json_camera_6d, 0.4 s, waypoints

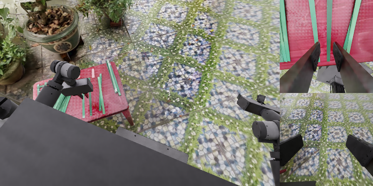R 579 37 708, 29 -29 91, 92 35 -18, 86. L -348 21 837, 1 44 90, 98 -19 8, 25. Base. Head 23 63. Camera 842, -1 -44 -90
{"right": {"position": [0.579, 0.037, 0.708], "rotation": [0.268, -0.889, -0.372, 0.918, 0.353, -0.183], "gripper": 0.086}, "left": {"position": [-0.348, 0.021, 0.837], "rotation": [-0.204, -0.878, 0.432, 0.979, -0.188, 0.081], "gripper": 0.025}, "base": [0.000, 0.000, 0.000], "head": [0.400, 1.100]}

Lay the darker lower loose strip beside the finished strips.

{"done": true}
